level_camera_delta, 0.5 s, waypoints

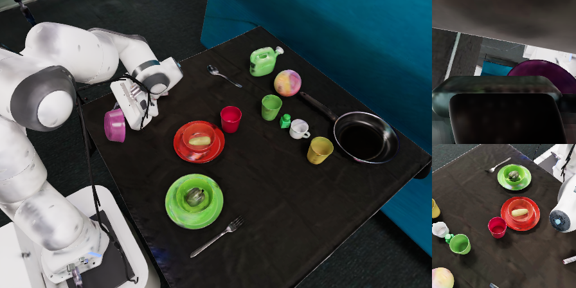R -354 752 608, -81 48 -35, 49 22 -84, 4. Camera 860, 0 84 54, 100 0 0

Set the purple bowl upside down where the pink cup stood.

R483531490494498540496
